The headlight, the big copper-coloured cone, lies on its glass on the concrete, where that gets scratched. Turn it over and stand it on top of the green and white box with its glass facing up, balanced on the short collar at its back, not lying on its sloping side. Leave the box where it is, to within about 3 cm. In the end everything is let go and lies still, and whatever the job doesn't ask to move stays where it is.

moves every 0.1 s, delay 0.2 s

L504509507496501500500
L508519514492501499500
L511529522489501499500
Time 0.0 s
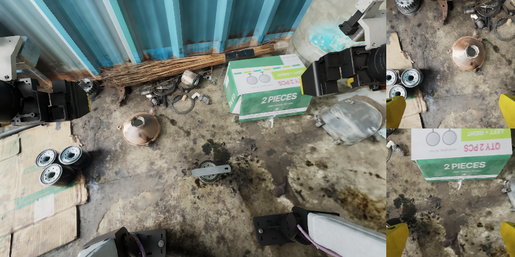C564 R571561310494590543599501512094 L434559295493588548599501514094

L513533526487501499500
L511531524488500499500
L511530523489499500494
L511528524489499500494
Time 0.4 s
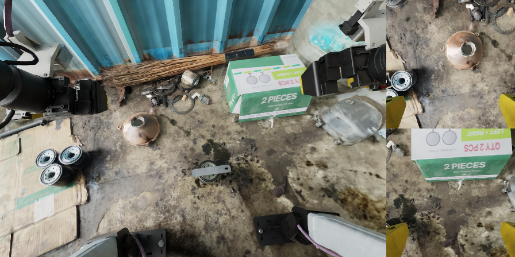C564 R571561310494590543599501512094 L438568302496593537600500510094

L512525524490499500500
L512526525490499500500
L512526524489499500500
L511524522489499500500
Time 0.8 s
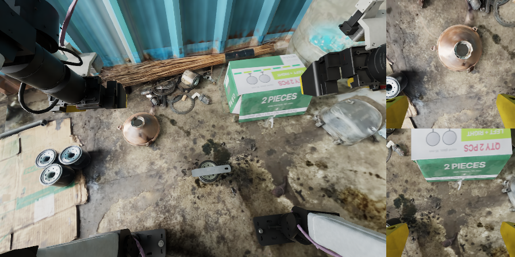C564 R571561310494590543599501512094 L442579310498597524600500508089

L510525520488500500493
L509523514488500500493
L508520509488500500500
L507517504488500500500
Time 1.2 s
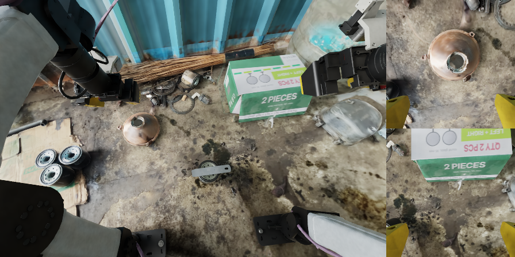C564 R571561310494590543599501512094 L446589321499599514600500506083

L506512500490500500500
L504510496491500500500
L504509494492499500500
L503508494493499500500
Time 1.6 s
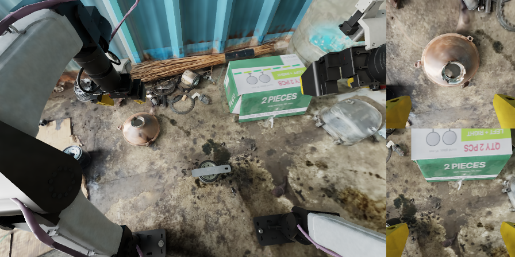C564 R571561310494590543599501512094 L448594324500600507600500505083

L504509495493500500500
L504509495494500500500
L504509496494500500500
L503508496494500500500
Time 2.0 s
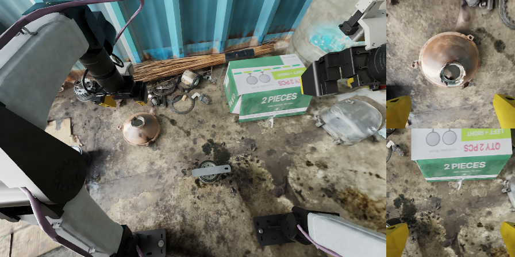C564 R571561310494590543599501512094 L448597325500600504600499505083

L503506495495500500500
L502503495496499500500
L503500495497499500500
L502500495497500500500
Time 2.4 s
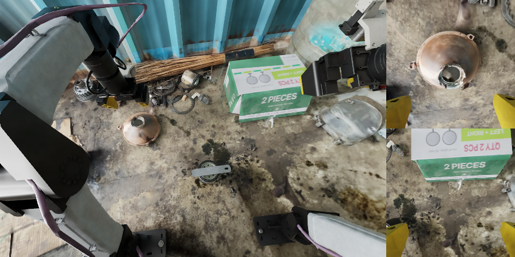C564 R571561310494590543599501512094 L448599325501600502600499505083

L503500495497500500500
L502500495497500500500
L501500496497500500500
L500501496
L500501498
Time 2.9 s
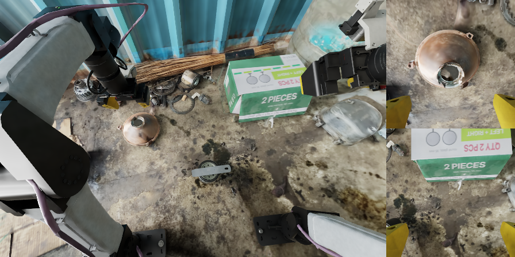C564 R571561310494590543599501512094 L449599324501600501600499505083

L500501498
hold
hold
hold
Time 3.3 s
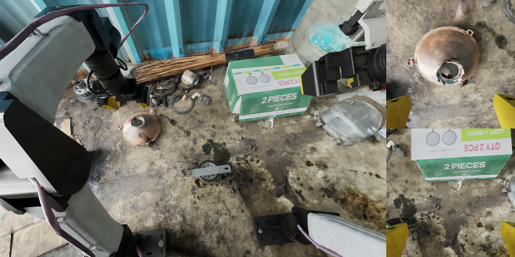C564 R571561310494590543599501512094 L449599324501600499600499505083

L500512497502500504494
L501524493504499508494
L500531493505500508493
L498522501509499507500
L495511512512499505500
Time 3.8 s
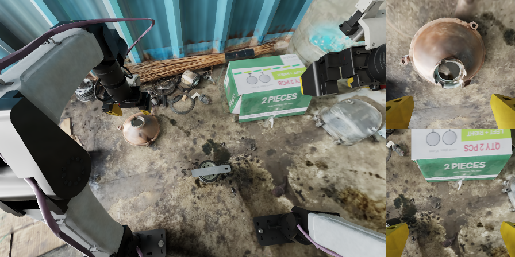C564 R571561310494590543599501512094 L450607320497600493600503505077

L495507513512499504500
L497502511510499503500
L498501508509499502500
L498499507508500501500
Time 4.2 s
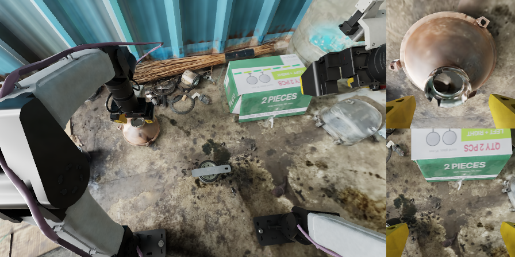C564 R571561310494590543599501512094 L450615319493600496600507505074

L497499505507500501500
L497499505506500501500
L497499505506500501500
L497500504506500501500
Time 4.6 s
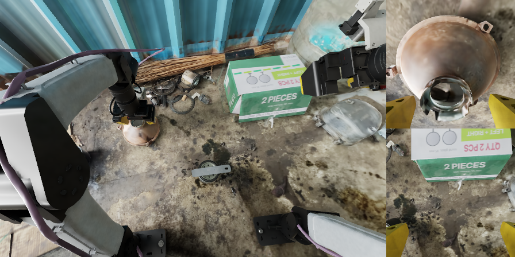C564 R571561310494590543599501512094 L450618320492600498600508505074

L497499503505500501500
L497497503505500501500
L497494504505500501500
L497494503504500501500
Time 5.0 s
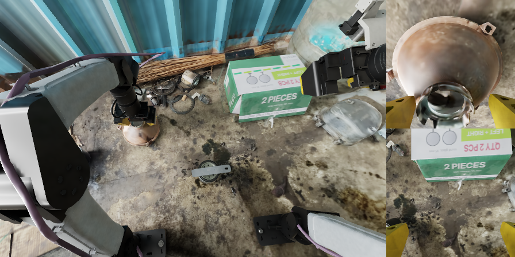C564 R571561310494590543599501512094 L450620320492600499600508505074

L497493502504500501500
L497494502504500501500
L498494502504500501500
L498494502503500500500
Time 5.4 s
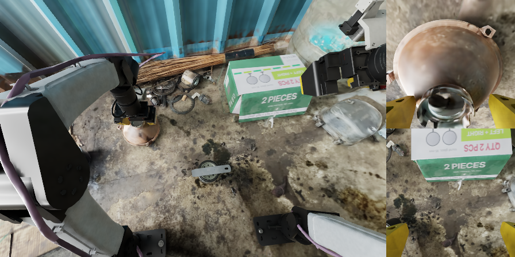C564 R571561310494590543599501512094 L449620320492600500600508505074

L499496502
hold
hold
hold
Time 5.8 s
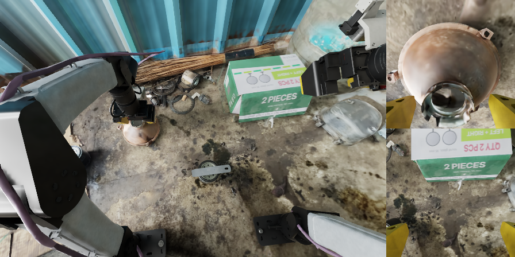C564 R571561310494590543599501512094 L449618321491600503599508506074

L500500500500500500460
L500500500500500500460
L500500500500500500460
L502500500500500499460
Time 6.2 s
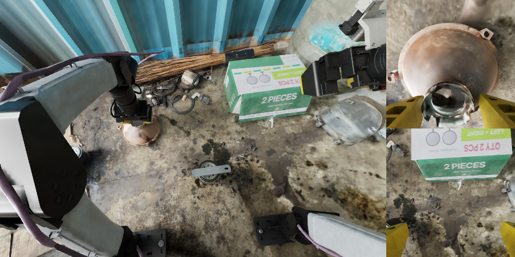C564 R571561310494590543599501512094 L449618321491600503599509506051

L502500500500500499460
L502500500500500499460
L502490500
L502480500
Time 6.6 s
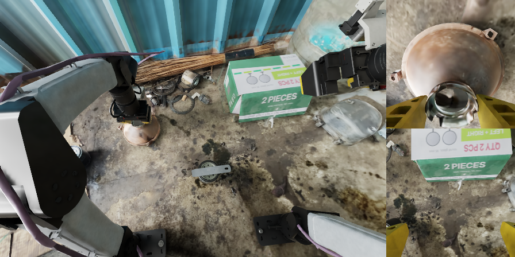C564 R571561310494590543599501512094 L449618321490599503599509506048

L506465499502498493490
L508452501504496487490
L508455502506496487490
L510451499507494484490
L514450497507493481490
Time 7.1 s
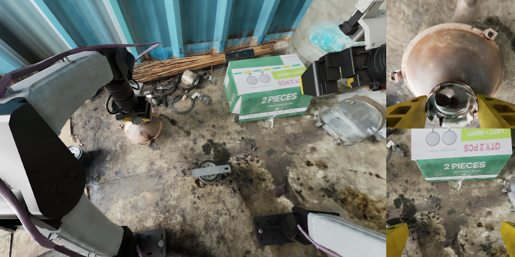C564 R571561310494590543599501512094 L451612321498600503600502507048

L513459497505494484490
R493500500503499503500 L518457499507494482490
R486501500507497506500 L523455499508493479490
R476501500512494511500 L529450498509492475490
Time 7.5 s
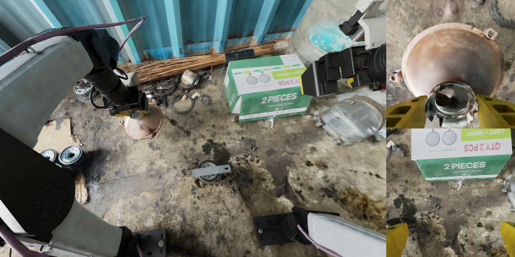C564 R571561310494590543599501512094 L453602321511599508599488512048

R467498501517492515500 L533446499510491473490
R461494504520490518500 L536446500511491471490
R459492507521489520500 L539448501511491470490
R458491510521488521500 L541452502511491469490
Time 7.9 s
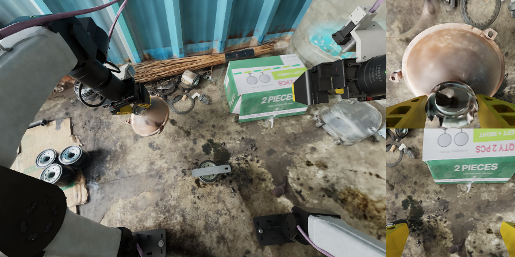C564 R564564308483585550598510518094 L461591319531594516592466518048

R458491510521486521500 L543456501511491469490
R457490510521485520500 L544461503511492468490
R457488509521484520500 L545461506513492468490
R457486508520483520500 L547460509514493467490
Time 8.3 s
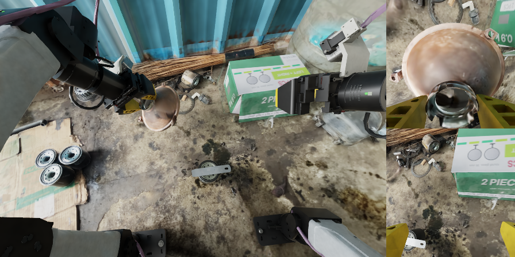C564 R555566308465573559593522529094 L469583317548585524581447525048

R457485507520482520500 L547458511516494467490
R457484505520481519500 L545458513517494467490
R459484504519481518500 L541458514518494468490
R469482503516486514500 L533459515517497474490
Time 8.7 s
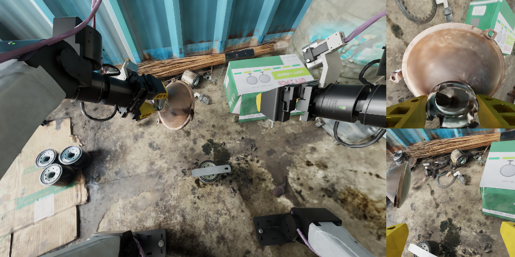C564 R543568309444556561583533546094 L480580315562570534563429531048

R474481502515487513500 L528458516518498476490
R477482501514488511500 L524457517519499478490
R478486499512488510500 L523460513518500479490
R479487499511489509500 L522459511518501481490
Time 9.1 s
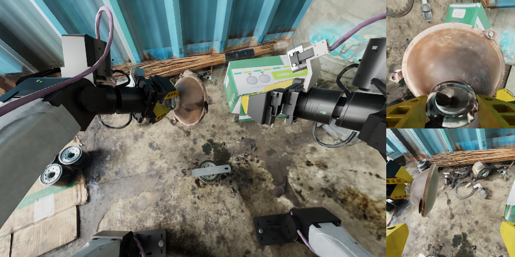C564 R535567310430542558572537559094 L487580316570556544546417533048

R484488499509491507500 L518457511518502485490
R486490499508492506500 L516457510518503486490
R487492499507492506500 L515458509519503487490
R486495498506492505500 L515461507518503487490
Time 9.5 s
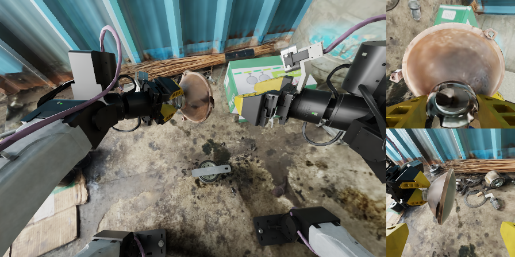C564 R530565310423533555564537568094 L491580317573547549534412533048

R486496498506492505500 L516462505518504488490
R488495498506493505500 L514460506518504489490
R492494498505495504500 L512458506518504491490
R495494498504496503500 L510458506518505493490
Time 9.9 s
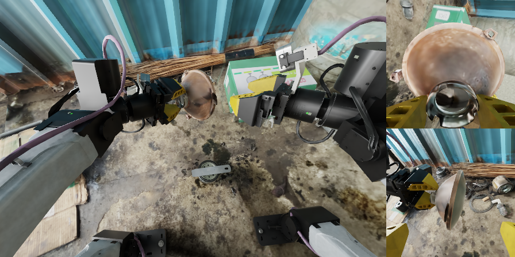C564 R527565310419528551558537572094 L492580318575541552527410533048

R496494498503497502500 L509459505518505494490
R496496498503497502500 L509461504517505494490
R497497498502497501500 L509462503517506495490
R497498498502498501500 L508466503516505496490
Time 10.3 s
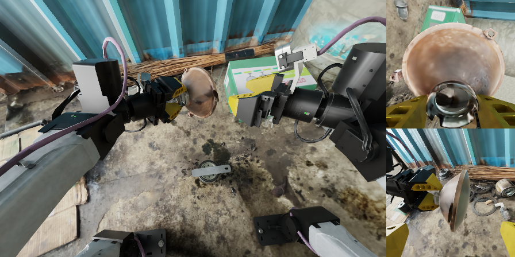C564 R526564310417525550556536574094 L493579318576538553524408531048

R498499498 L505472504514504497490
L503479505511502498490
L501484506508500499490
L499489506506499500490
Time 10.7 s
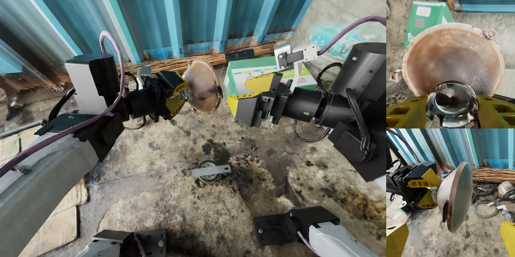C564 R525564310416524549554536576094 L495573318579531552522405522048

L499492504504499500490
L499494503
L499496503
L499498502
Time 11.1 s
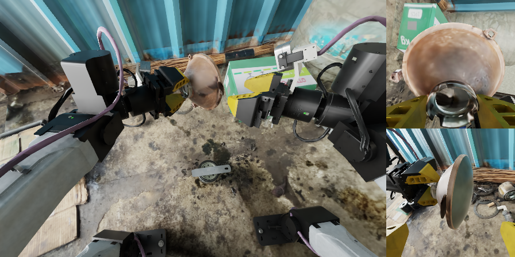C564 R525564310416523549554536576094 L495571319580527553521404517048

hold
L499501501
L499502501
L499502501
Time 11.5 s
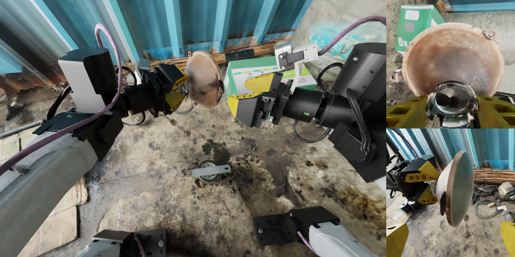C564 R525564310416523549554535576094 L495569319580527554521404516048

R488505507500501499500 L499502501
R476509513500502498500 L499502501
R480509514500502498500 L499502501
R484509520501505498493 L499502501
R487505522502506499493
R484505522503506499500
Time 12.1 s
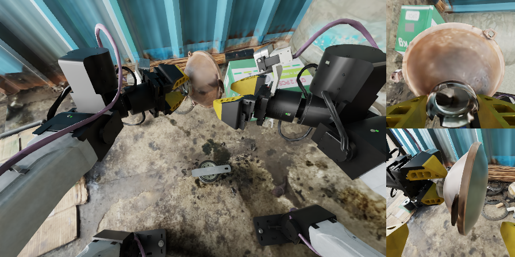C564 R518566310415525546552536578093 L495569319580527554521404516048

R485504520502505499500
R491500517503505499500
R493497516503505500500
R494495515504504500500
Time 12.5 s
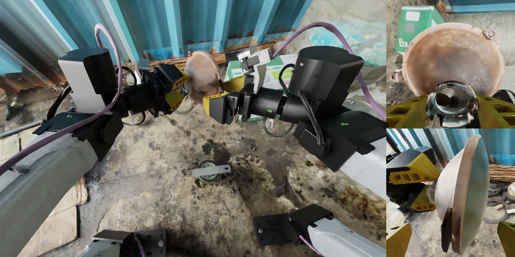C564 R512570314416527547554535576088 L495569319580527554522404516048

R493494514503503501500
R494494514503503501500
R493493513503503501500
R493492513504503501500
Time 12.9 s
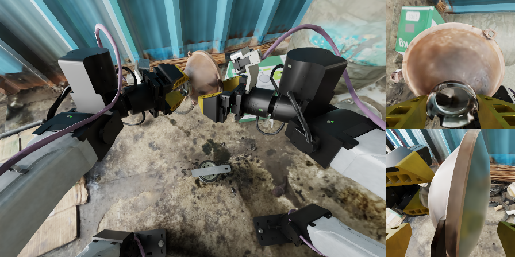C564 R510572316417528548555535576088 L495569319580527554522404516048

R494490513504503501500
R497489512504503501500
R499488511504502501500
R499488509504502501500
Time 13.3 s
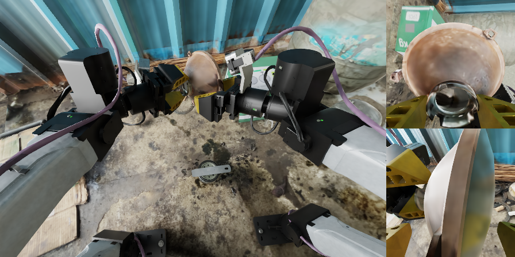C564 R508573317417528549556535575088 L495569319580527554522404516048

R499489509504502501500
R499489508503502501500
R499490508503502500500
R500491507503502500500
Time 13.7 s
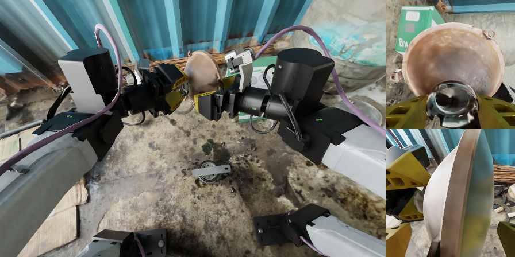C564 R507572318417527549556535575088 L495569319580527554522404516048

R500495504
R500499502
hold
hold
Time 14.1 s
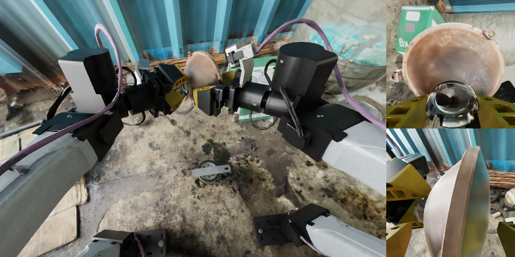C564 R507570319418525551557533575088 L495570319580527554522404516048

hold
hold
R500499500500499500460
R500499500500499500460
R500500500500500500460
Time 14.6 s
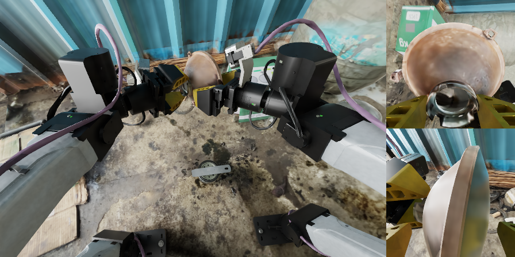C564 R507570319418526551557533575078 L495570319580527554522404516048

R499500498500499500460
R500500499500499500460
R500500499500499500460
hold
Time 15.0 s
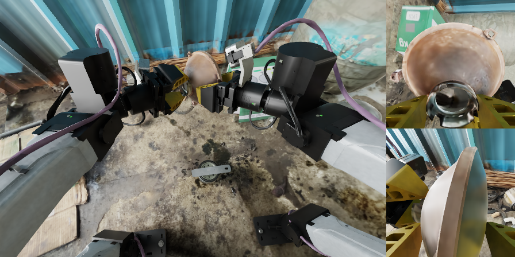C564 R507570320418526552558533575063 L495570319580527554521404516048

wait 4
R499500498
R499500498
hold
L500500500500500500522
L500500500500500500522
L500500500500500500519
R500495500 L499504499
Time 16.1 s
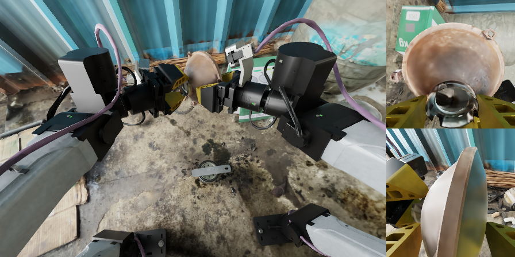C564 R507571320418527551558533575063 L495569319580526554521404515058

R500494500 L499504499
R500495500 L499504499
R500495501 L489501492
R500495501 L479497485
R500495501 L468495477498498502500
R501495503 L461494472499496504500
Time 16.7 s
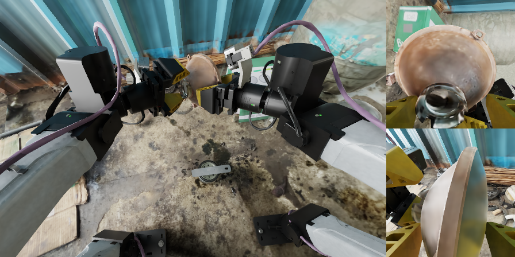C564 R507571319418527550557534575063 L495568319580526554521403515068

R502496504502503500490 L465497472498496504500
R505493507506504498490 L467506471495494507500
R508490508509505496490 L467512473493491508500
R508489507509504496490 L472513476492491508500
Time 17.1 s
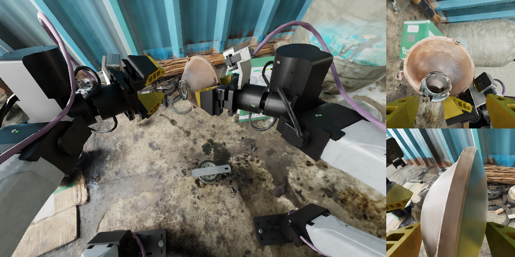C564 R507572319417528549556534575063 L482561314575524561523403510068

R512485509513504493490 L469513477492489509500
R516481512516505490490 L465515479492487511500
R517478512517505490490 L467518481491488510500
R519474514518506489490 L466519480490488510500
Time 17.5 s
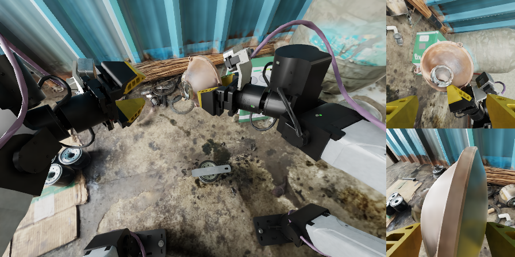C564 R509573320421531552560526576063 L472559308566529569530405511068

R521474514519505488490 L464519480490487510500
R519476513517505489490 L467519481490488509500
R521478515517505488490 L466519479489488510500
R522479515517505487490 L465519479488489510500
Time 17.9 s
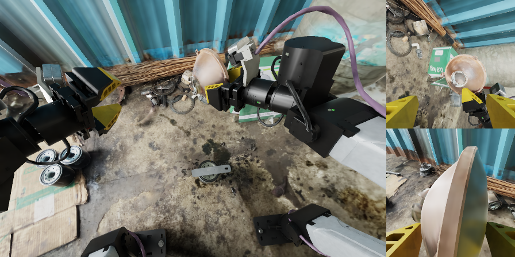C564 R514571324427533560565508575063 L460559304552536578538409517068

R521479514516504488490 L466519480488489509500
R522479515516504487490 L465521479487490509500
R522479516516504486490 L464523479486490508500
R522480515516504486490 L464522479486490507500
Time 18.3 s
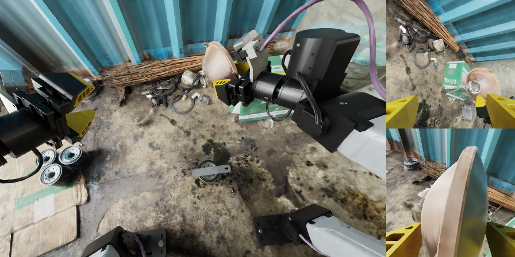C564 R520569328434535566568491573063 L448559300536543583545415525068

R523482516515504485490 L465522478485490506500
R523485517514504485490 L465521477485491506500
R523486518513504485490 L464520477484491505500
R527487521514505482490 L466520477484492504500
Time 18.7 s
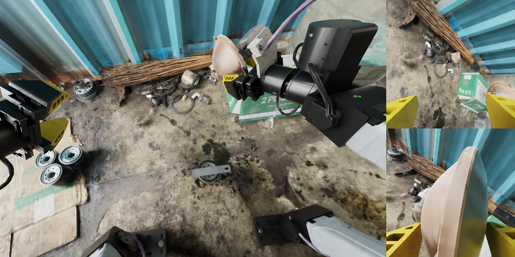C564 R527567332441535572567472569063 L434560296520551583550422536068

R530490524514505479490 L469519476484493503500
R534491526514505477490 L483519480487495500500
R535492526514505475490 L496518485489498498500
R535493525514505474490 L506518489491500496500
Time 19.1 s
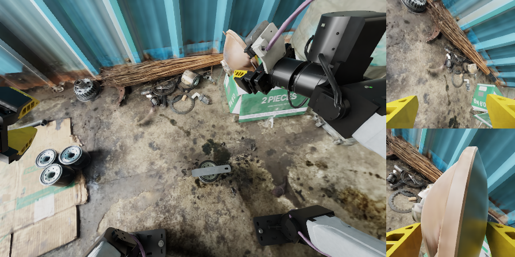C564 R535567337450537578563453562063 L421560292506559580553430548068

R534493525514505474490 L507517490492500495500
R534494525512504473490 L507515491493500495500
R534494526512504473490 L507515492493500494500
R533493525512504472490 L506513493494500494500
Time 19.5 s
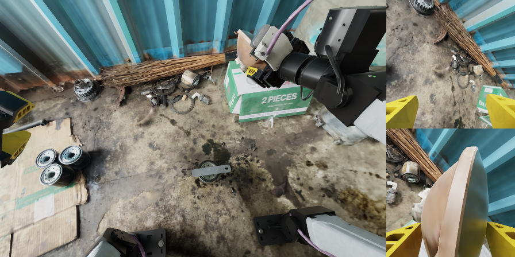C564 R545569344463541583550433555063 L419561290504562579554432550068

R532494524511504472490 L505511494495500495500
R530494524511504472490 L503509496497500496500
R530493525511504472490 L501506498
R530493524511504471490 L500504499
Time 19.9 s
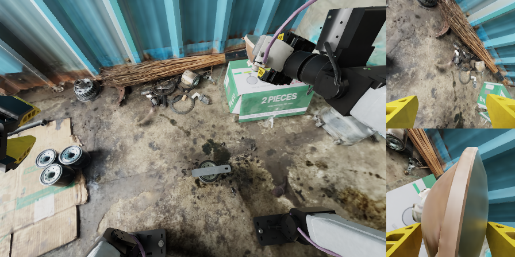C564 R554574349476545586531420551063 L421563289506565576552433553068

R529493524510504471490 L500503500
R528495523510504474490
R525496521509504477490
R522495518509504482490
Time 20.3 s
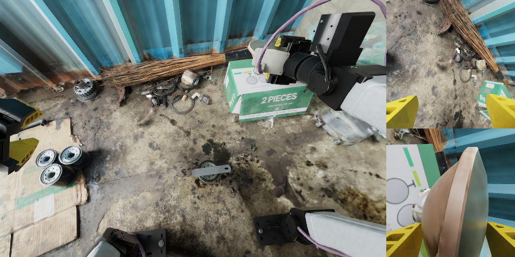C564 R561579354489548587507413549063 L421565288507566575550433554068

R517497514508504489490
R513499511507503494490 L499498501
R510503509506503497490 L499498501
R509506507505503499490 L499498501
